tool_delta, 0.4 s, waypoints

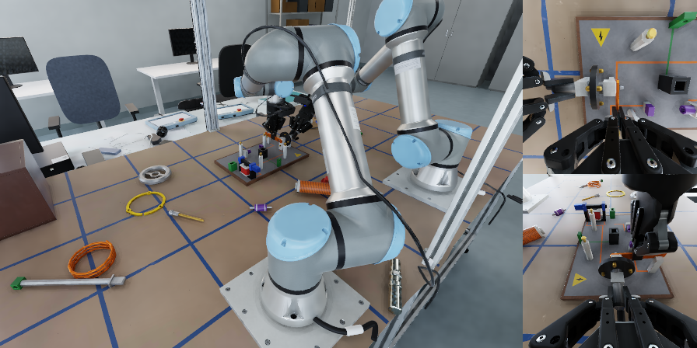R 145 514 1147, -54 71 -45, -64 0 77, 19. L 53 511 1128, -2 100 3, -76 1 -65, 4. Camera 579, -1 54 84, 100 1 0

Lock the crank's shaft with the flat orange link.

R500500500500500500481 L500500502499505500496
